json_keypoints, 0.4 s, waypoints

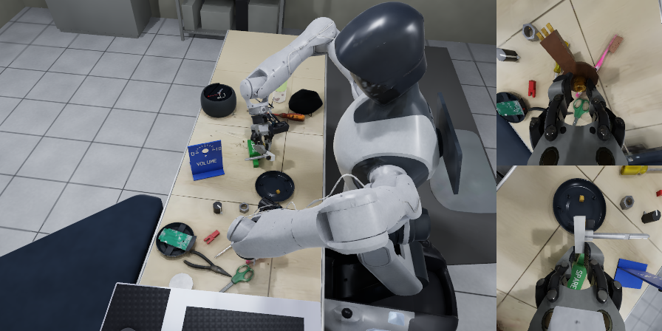R 361 -117 90, -26 60 -76, 78 59 20, 17. L 328 256 83, -9 -48 -87, -92 38 -12, 24. Camera 291 835 1122, 9 -64 -76, -99 -15 1
{"right": {"points": [392.0, -188.5, 181.1, 346.7, -127.8, 86.3, 375.1, -106.1, 93.6]}, "left": {"points": [338.8, 313.5, 187.7, 308.1, 264.6, 80.3, 348.2, 247.8, 85.4]}}

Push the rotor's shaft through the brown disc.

{"right": {"points": [420.4, -215.8, 233.7, 397.7, -183.7, 119.9, 407.5, -166.8, 124.5]}, "left": {"points": [403.6, 203.1, 186.6, 376.8, 109.2, 116.2, 395.3, 102.9, 120.4]}}
